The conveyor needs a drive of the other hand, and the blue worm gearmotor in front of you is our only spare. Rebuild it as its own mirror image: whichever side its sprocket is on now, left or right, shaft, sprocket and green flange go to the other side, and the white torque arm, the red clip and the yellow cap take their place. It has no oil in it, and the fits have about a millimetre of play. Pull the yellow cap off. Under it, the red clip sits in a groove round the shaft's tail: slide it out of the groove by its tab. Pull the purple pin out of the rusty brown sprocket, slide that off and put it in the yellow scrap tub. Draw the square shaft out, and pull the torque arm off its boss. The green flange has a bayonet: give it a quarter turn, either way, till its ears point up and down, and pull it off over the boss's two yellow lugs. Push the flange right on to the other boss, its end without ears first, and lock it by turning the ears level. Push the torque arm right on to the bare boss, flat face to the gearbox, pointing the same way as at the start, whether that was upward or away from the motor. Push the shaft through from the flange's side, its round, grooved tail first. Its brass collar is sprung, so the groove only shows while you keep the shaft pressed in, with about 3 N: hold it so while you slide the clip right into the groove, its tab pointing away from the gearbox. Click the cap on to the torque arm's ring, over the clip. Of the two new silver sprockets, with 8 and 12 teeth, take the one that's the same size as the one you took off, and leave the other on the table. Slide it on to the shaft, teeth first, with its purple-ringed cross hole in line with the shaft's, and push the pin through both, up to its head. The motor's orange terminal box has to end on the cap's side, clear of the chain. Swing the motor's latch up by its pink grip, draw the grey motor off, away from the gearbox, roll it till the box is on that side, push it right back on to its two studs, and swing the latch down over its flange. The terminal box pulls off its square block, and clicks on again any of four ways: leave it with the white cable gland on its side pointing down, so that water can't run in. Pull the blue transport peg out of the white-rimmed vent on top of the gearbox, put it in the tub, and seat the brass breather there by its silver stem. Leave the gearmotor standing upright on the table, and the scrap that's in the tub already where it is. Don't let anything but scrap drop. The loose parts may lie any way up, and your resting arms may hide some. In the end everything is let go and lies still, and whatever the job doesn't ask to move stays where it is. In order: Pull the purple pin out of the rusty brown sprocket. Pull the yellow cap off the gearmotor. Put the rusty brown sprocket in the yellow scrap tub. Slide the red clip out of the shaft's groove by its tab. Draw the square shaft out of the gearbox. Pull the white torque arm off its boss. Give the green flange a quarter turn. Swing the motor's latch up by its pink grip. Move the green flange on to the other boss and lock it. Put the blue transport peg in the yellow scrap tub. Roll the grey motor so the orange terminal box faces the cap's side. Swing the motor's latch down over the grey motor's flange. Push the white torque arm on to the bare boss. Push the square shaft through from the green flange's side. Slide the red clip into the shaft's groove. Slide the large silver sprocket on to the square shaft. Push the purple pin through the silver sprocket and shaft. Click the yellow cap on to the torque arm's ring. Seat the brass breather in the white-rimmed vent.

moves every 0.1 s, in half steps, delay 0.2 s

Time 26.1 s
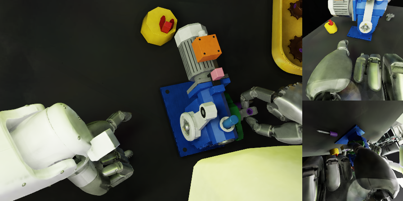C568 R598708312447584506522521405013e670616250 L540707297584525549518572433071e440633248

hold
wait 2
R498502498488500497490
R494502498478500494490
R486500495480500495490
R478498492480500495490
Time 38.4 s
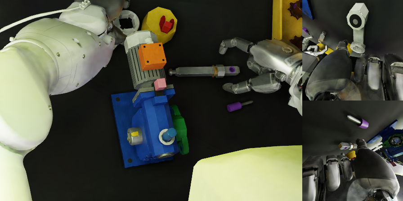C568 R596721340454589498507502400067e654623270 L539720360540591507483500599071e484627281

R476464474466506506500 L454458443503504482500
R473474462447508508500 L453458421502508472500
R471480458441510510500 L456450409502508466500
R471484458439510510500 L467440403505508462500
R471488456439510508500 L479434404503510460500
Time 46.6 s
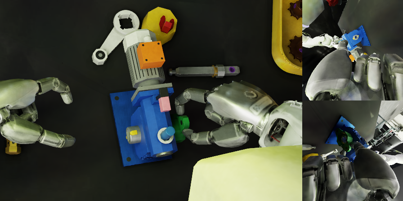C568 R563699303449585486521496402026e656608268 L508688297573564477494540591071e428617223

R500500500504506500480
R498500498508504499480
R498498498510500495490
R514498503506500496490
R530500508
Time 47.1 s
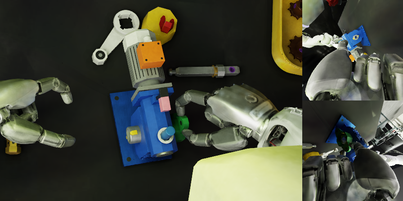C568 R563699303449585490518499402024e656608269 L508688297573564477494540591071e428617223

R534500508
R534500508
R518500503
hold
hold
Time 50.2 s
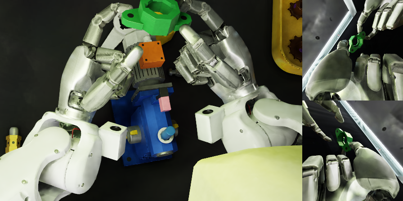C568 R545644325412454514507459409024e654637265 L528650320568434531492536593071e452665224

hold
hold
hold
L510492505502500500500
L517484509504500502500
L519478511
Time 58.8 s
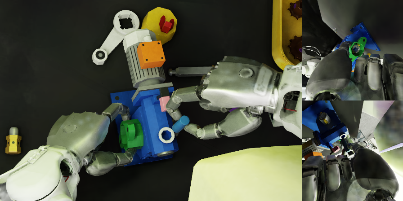C568 R556676297459586470561502421011e664616259 L538707297571571505482512598049e441653223

R600504567498530500493 L500498500451500489490
R601514571498532500493 L500498502451500489490
R599522571498532500493 L498498502451500491490
R595530571498530500493 L498498500449500490490
R593534571500528498493 L500498502449500488490e509492545
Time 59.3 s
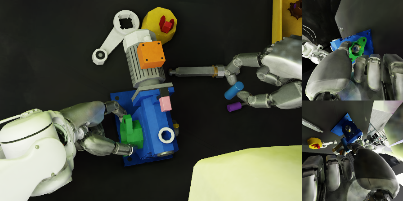C568 R582677315453586481537500407011e671615248 L538707297578557474486557581049e442653229

R589538570500526498493 L500498502451500489490e509486551
R587540572500526500493 L498498502451502489490
R587540572500526500493 L500498502451502489490
R587542572500526500493 L500498502451500491490e509442579
R585540572500526500493 L498496504453500491490
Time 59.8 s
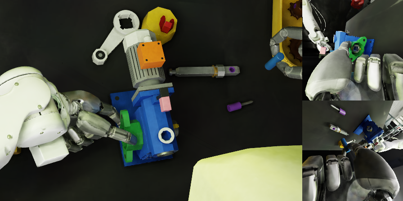C568 R607687335451587494511499401011e671617248 L538707297583529451495590544049e446650241

R585540572500524500493 L498496504455500491490
R580538568500522500493 L500498502466502494490
R570534561500522500493 L500500502476502494490
R543546539500514500493 L500500500486500497490
R517560519
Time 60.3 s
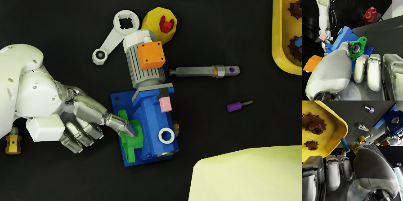C568 R632698355451587506486499401011e666623256 L538707298584500445503600505049e450639258

R504558506 Le505474516
R496550500 Le507470521
R498526500
R498506500
hold
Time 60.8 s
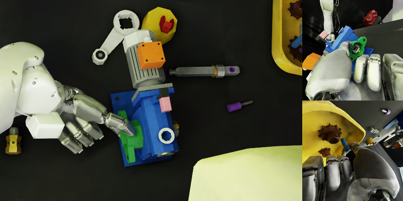C568 R636711359451587508483499402011e659630263 L538707298584498445503600501049e453635262

hold
hold
hold
hold
hold
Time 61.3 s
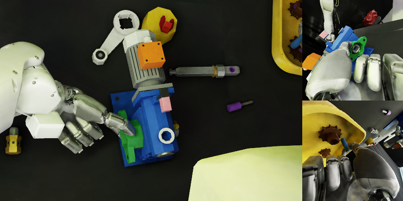C568 R636712359451587508483499402011e659631263 L538707298584498445503600501049e453635262

hold
R500500500500500500540 L500500500500500500527
R500500500500500500540 L500500500500500500527
R494482502500500500534 L483500511500500500519
R490462501500500500513 L464500524e509474517
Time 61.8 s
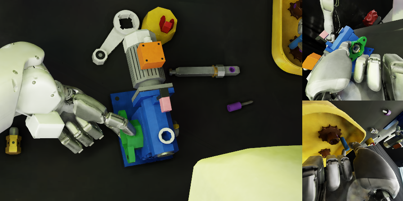C568 R636712359451587508483499402031e659630263 L538707298584498445503600501058e453634263

R484454499504496498505 L460498531498490498500e505470514
R472450498506490496500 L461494537498482494500
R452458493511472489500 L477488547495464486500
R439468486517458481500 L496480556492446477500
R421466483523452480500 L507482577492444469500e498514494
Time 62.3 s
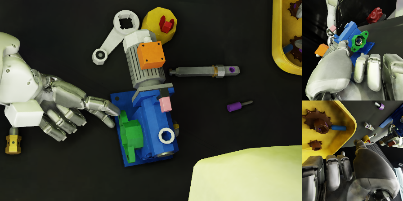C568 R629701359452588508491504400054e662625261 L529705306589493455508600500069e453631264

R413462480525448480500 L514482593494446466500e520526507
R409460476526446478500 L523482596495450462500
R407460476526446478500 L525488596495452458500
R406458473526446478500 L529494572495462458500
R404458471526446478500 L528498552495468462500
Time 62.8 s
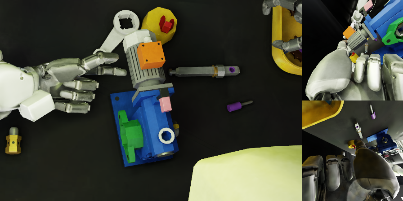C568 R607691353467594509540522411054e661618263 L532700330592460506540592506069e455639263

R406460471526448476500 L527494516498480476500
R406460469526448476500 L529492484499492488500
R406464465526446476500 L524492474
R406468463526446476500 L520492465
R408474462526448476500e449450535 L507496480
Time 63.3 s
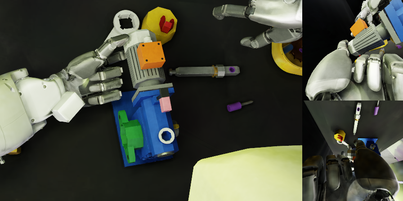C568 R580680344482596520583525450054e655610270 L539698336576439524559579514069e463648263

R409478460526448476500e442444534
R416484462526450476500
R423492461524450476500
R440502468519458479500
R454510475517466485500e437452516
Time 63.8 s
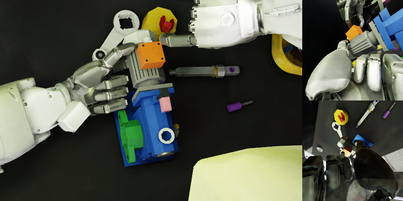C568 R558675334490593535599512497054e643600277 L541697333576439525559579513069e460647262

R467524486509482493500e441460512
R474534496
R482538501
R488538503e463496511
R494522504e472488506
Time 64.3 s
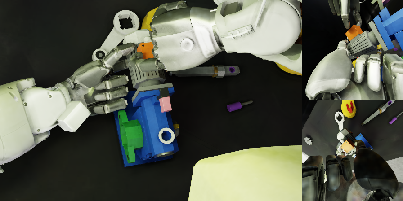C568 R546681329491590543598499522054e629593282 L541697333576439525559579514069e460647262

R498502502
hold
hold
hold
R500500500502500498460 L500502502500500500460
R500500500504500496460 L500502504498500500460
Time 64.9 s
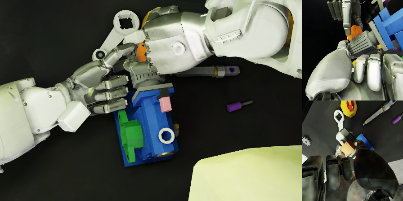C568 R544684329491590543597499522054e624593283 L541697333576439525559579514069e460647262

R500502500502500500469 L500500500498502500460
R500502500500500506469e488484497 L500500500496502502460
R500500500498502504469e482480497 L502500500498500502460
R498500500496502502490
R498488500
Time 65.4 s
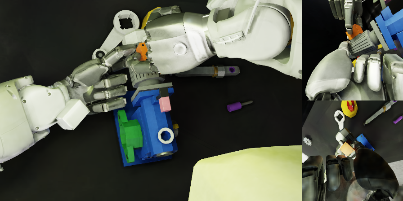C568 R545684329490590543598501522034e623591283 L540697333576440526559580512054e460647262

R500476500
R498470500 L502498498502502502490
R498470500e491470491 L502496500506502502490
R500484500e488478493
hold
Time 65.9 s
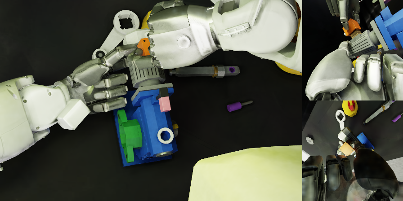C568 R544679329489590542598502521034e623588282 L541697333577441524558580513054e460647262

hold
hold
L498500500498502500490
L498500502496504498490
L497498514
L494498524
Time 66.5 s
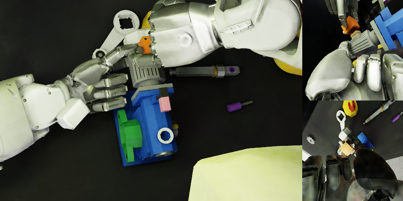C568 R544678329489590542598502521034e622586281 L541697333577441523558580512054e461647263

L494496530
L494496534
L494496532
L494496528
L497496514
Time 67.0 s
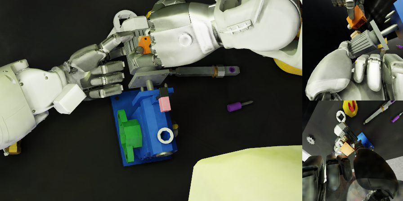C568 R544678329489590542598502521034e622586281 L539697340577441523558580511054e464648264

L500496502
hold
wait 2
R506494504495514510490 L498496502504492506490
R511488509493526518490 L496494502507484515490
R517482513488540527490 L492490501510474525490
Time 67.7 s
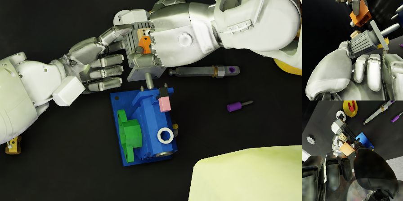C568 R544678329489590542598503519034e623586281 L539697343577441524558581513054e465648265

R517478515486548535490 L488488501512468533490
R521478515485550537490 L484486499513464537490
R521478515483552537490 L484482497515462537490
R521478515483552537490 L484476493517462537490
R521478515483552537490 L485476491517462537490
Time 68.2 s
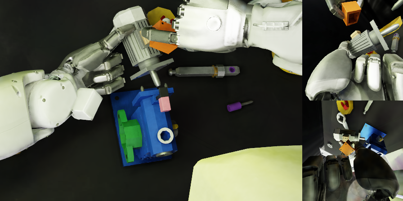C568 R549672333478590537592532476034e636590278 L536693342582460541527590534054e455640262

R513488515486546531490 L487468491516466531490
R503498514488542527490 L487462491514470527490e484512477
R487516507493522516490 L490468493511478521490e488522473
R478532500 L492480493507484515490
R484518499 L496488498506492506490
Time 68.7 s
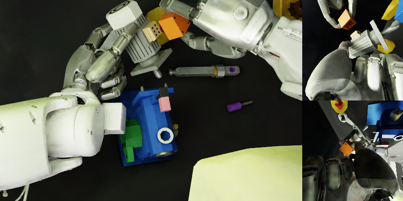C568 R552669337469587537562549438034e646595274 L533685340575476561488586549054e450637258

R496502500
hold
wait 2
R496504500
R492508501502500498490
R488512501
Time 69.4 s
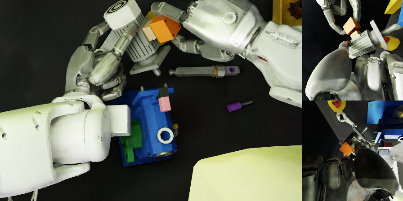C568 R549673337468587537560549437034e643598277 L532683339572478565479584551054e449639257

R488514499
R488514499
R488516499
R494510500
hold
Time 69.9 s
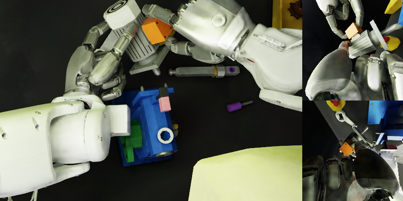C568 R546676337468587538561549438034e640599279 L532683339572478566479584551054e449639257

hold
hold
R500500500500500500526
R500500500500500500526
R500500500498500500519
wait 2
